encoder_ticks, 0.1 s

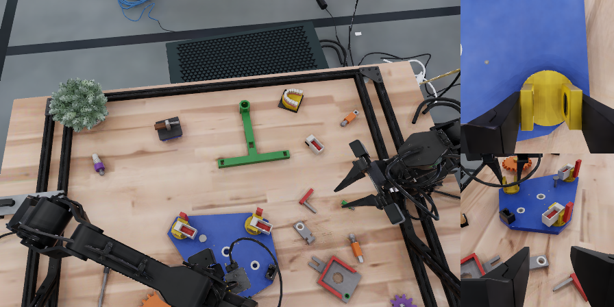R joints 15 22 24 -34 1 1, -50 -241 169, -19 82 -54, 97 22 0, 33. L joints -28 127 100 -51 -11 -46, -204 32 38, 7 -23 -97, -95 -31 1, 39. Camera -247 8 884, 41 -3 -91, -10 -99 -2
2221,2300,2318,1666,2057,2056,33,1729,3496,3188,1466,1924,1526,39

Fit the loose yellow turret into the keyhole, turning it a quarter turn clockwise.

2221,2300,2318,1666,2057,2056,33,1737,3480,3158,1499,1946,1639,28
